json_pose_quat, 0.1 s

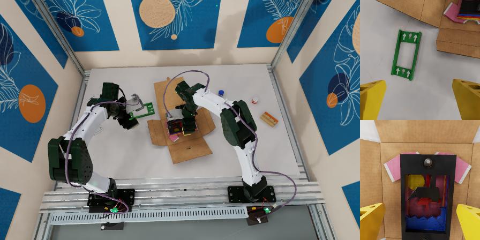R 334 -12 50, -12 30 -95, 96 26 -4, 92. L 353 227 126, 39 -29 -87, -86 -46 -23, 87. Camera -170 -9 956, 50 1 -86, -2 -100 -2
{"right": {"position": [0.334, -0.012, 0.050], "rotation": [0.141, -0.601, -0.782, -0.085], "gripper": 0.092}, "left": {"position": [0.353, 0.227, 0.126], "rotation": [0.016, 0.817, -0.519, 0.252], "gripper": 0.087}}

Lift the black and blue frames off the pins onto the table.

{"right": {"position": [0.341, -0.013, 0.050], "rotation": [0.137, -0.604, -0.778, -0.105], "gripper": 0.093}, "left": {"gripper": 0.088}}
